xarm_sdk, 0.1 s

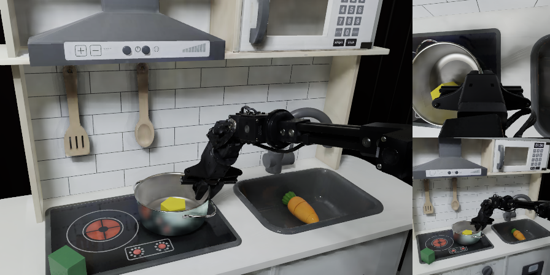R 380 55 42, 46 12 -88, -5 -99 -16, 7. Camera -99 289 356, 83 -41 -38, -42 -90 4
arm.set_servo_cartesian([379.6, 54.8, 42.4, -169.5, -26.6, -7.4])
arm.set_gripper_position(113)

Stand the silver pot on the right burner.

arm.set_servo_cartesian([378.5, 56.5, 40.3, -169.6, -26.6, -6.8])
arm.set_gripper_position(559)
